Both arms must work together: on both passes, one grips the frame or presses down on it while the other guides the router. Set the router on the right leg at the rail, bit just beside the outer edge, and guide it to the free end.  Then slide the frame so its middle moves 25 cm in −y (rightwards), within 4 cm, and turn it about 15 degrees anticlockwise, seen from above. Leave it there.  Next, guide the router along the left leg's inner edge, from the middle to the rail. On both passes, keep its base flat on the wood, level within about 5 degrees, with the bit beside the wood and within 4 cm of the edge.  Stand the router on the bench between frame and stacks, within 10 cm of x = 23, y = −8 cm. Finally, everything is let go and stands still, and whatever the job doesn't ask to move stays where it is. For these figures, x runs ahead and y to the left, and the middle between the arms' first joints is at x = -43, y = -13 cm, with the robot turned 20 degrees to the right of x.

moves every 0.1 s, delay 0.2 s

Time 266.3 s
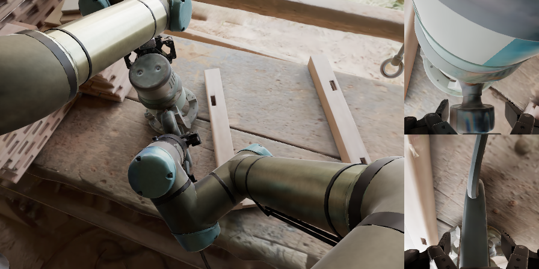C559 R465671346497577563405518474070 L448668401501598482404496473078

R501463471501500500509 L499457508501499500505
R501456465501500501515 L499448510501499500508
R501455465500500501507 L498449509
R500466473500500500508 L498461507500500500505
R500476482 L498473505
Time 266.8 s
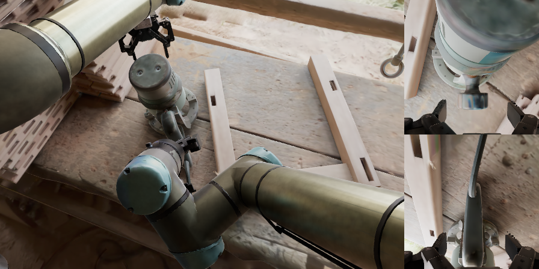C559 R466656333497577564405517474086 L449651404501598482404496472086

R500490493 L499488502
R500494497 L499495501
hold
hold
hold
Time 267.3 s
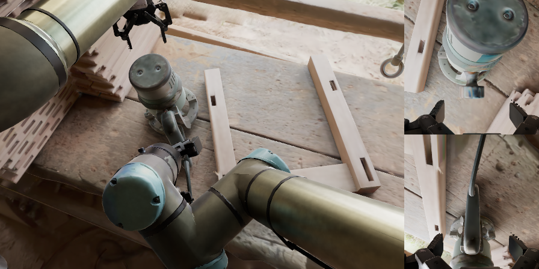C559 R466650329497577564405518474087 L448644405501598482404496472088

hold
hold
hold
hold
hold
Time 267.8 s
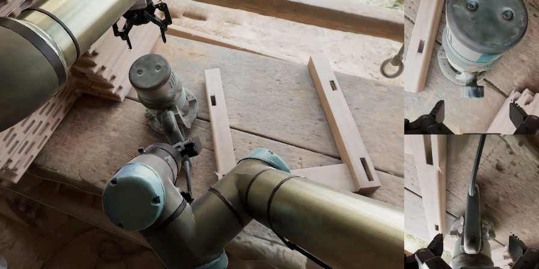C559 R466650329497577564405518474087 L448644405501598482404496472088

hold
hold
hold
hold
hold
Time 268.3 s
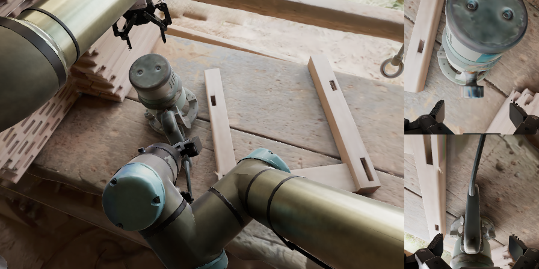C559 R466650329497577564405518474087 L448644405501598482404496472088

done
